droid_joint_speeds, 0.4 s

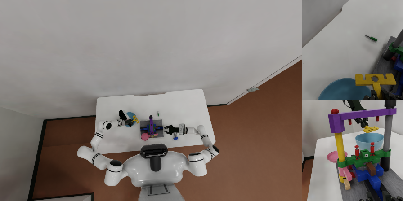R joints 8 92 61 54 128 -66 62, 262 -133 93, 19 86 -48, 97 -24 -5, 24. L joints -25 -77 114 89 -84 -60 36, 361 172 156, 22 -48 -85, -86 -50 6, 13. Camera 74 11 1396, 36 -2 -93, -10 -100 -1

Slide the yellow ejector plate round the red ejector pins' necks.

[0.00, 0.00, 0.00, 0.00, 0.00, 0.00, 0.00, 0.58, 0.01, -0.19, 0.00, -0.19, -0.36, -0.13, 0.94, 1.00]
